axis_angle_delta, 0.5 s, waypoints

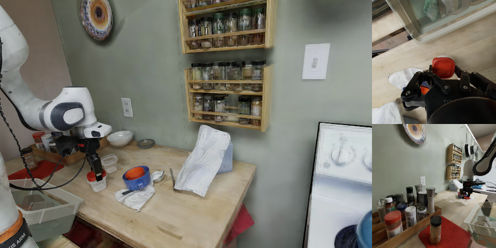R 332 98 61, -1 0 -100, 38 92 0, 71. Camera -75 -599 500, 79 51 -34, 52 -85 -8

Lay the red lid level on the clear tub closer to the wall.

position: 3.1 1.8 7.4; rotation: -0.05 -0.97 0.23 0.1; gripper: 5.5
